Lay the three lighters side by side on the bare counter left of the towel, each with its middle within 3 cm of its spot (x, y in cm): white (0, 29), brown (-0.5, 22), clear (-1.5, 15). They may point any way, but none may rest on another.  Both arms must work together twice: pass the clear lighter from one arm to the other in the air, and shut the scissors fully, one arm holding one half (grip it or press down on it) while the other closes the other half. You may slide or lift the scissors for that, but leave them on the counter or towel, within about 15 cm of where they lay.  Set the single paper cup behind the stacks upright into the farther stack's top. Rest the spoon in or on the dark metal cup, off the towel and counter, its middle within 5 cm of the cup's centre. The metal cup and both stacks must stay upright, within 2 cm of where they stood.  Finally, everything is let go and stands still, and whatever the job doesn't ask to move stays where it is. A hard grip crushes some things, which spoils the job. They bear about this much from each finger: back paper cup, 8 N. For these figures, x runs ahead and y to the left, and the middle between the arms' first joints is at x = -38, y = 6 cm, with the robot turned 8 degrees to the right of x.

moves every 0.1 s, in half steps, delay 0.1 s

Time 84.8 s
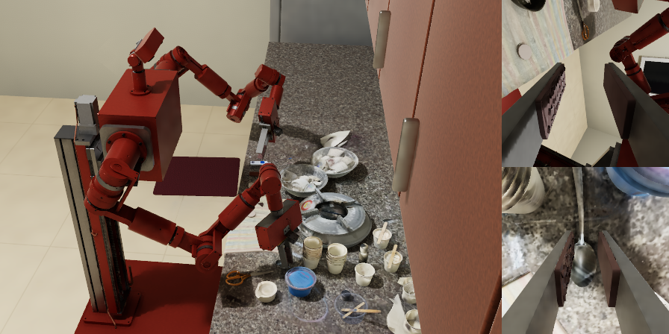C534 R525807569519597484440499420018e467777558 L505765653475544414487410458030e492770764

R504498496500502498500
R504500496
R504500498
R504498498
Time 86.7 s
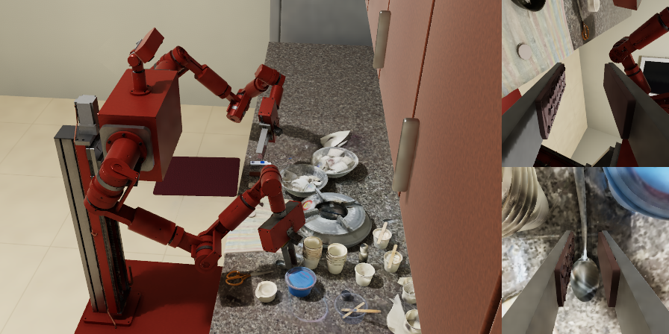C534 R528807567522596483441500420018e466778559 L505765653475544414487410458030e492770764

hold
R500502500
R502504498
R502504498
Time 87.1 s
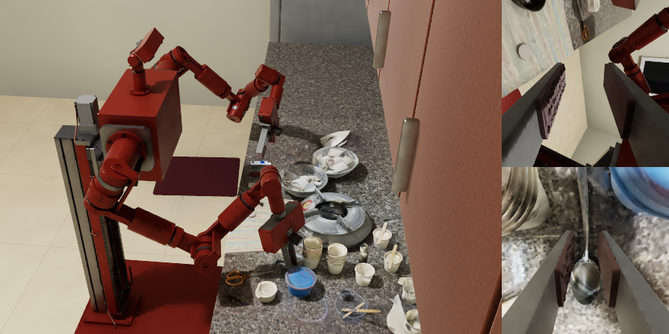C534 R529808568523596483442500419018e466778559 L505765653475544414487410458030e492770764

R502504500
R502504500
R500504500
R500504500
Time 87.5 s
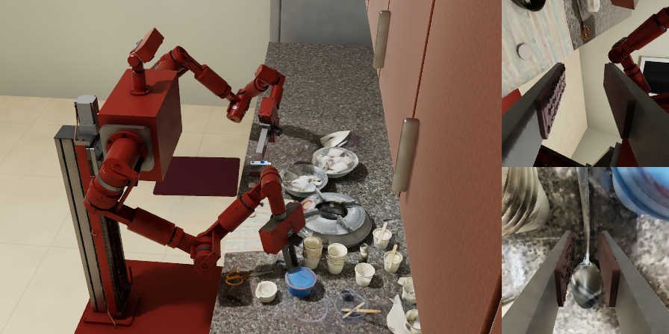C534 R529809567523596483442500419018e465779559 L505765653475544414487410458030e492770764

R502506498
R502506498
R500504500
R500502500
